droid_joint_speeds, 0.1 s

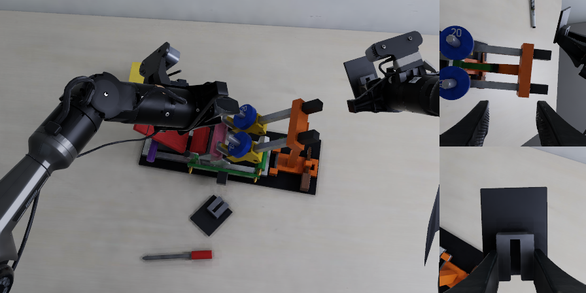R joints 0 103 -86 24 49 -37, 463 -237 215, 52 29 -80, 44 -90 -4, 27. L joints -22 96 -80 -50 49 -10, 360 20 274, 31 -73 -61, 5 -63 78, 41. Camera -1 -14 951, 40 4 -91, 10 -99 0

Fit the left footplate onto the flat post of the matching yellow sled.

[0.09, -0.27, 0.16, 0.33, -0.03, -0.43, 1.00, 0.14, 0.09, -0.02, -0.40, 0.18, 0.68, 0.60]
